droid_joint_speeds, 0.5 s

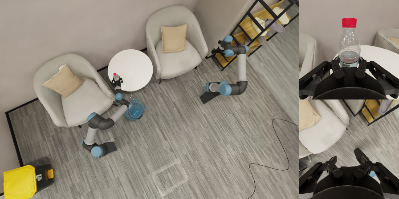R joints -205 -113 97 -72 -90 17, 332 -856 274, -3 1 -100, -67 -74 1, 85. L joints -240 -45 80 -194 -48 -14, 676 287 132, 93 -26 -26, -27 -96 -1, 59. Camera -149 265 1869, 22 -11 -97, -46 -89 0

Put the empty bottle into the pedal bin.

[0.00, 0.00, 0.00, 0.00, 0.00, 0.00, 0.00, 0.00, 0.00, 0.00, 0.00, 0.00, 0.00, 0.77]
